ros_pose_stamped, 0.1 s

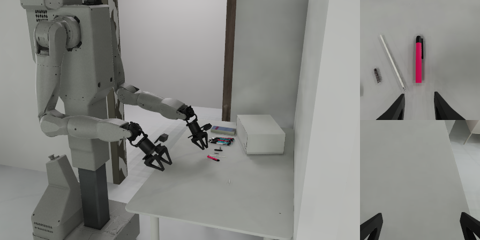R 597 -289 149, 79 -8 -61, 0 -99 12, 89. L 644 154 57, 57 -22 -79, -36 -93 0, 33. Base. Camera 1140 -1572 869, -33 88 -34, 94 35 0
right_pose: {position: {x: 0.5966, y: -0.2891, z: 0.1493}, orientation: {x: 0.897, y: 0.026, z: 0.437, w: 0.055}}
right_gripper: {position: 0.0891}
left_pose: {position: {x: 0.6441, y: 0.1535, z: 0.0567}, orientation: {x: 0.931, y: -0.171, z: 0.316, w: 0.058}}
left_gripper: {position: 0.0333}
base: {forward: 0.0000, left: 0.0000, turn_left: 0.000}

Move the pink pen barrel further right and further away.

left_pose: {position: {x: 0.6654, y: 0.1594, z: 0.0427}, orientation: {x: 0.932, y: -0.170, z: 0.315, w: 0.053}}
left_gripper: {position: 0.0341}
base: {forward: -0.0001, left: 0.0001, turn_left: 0.000}
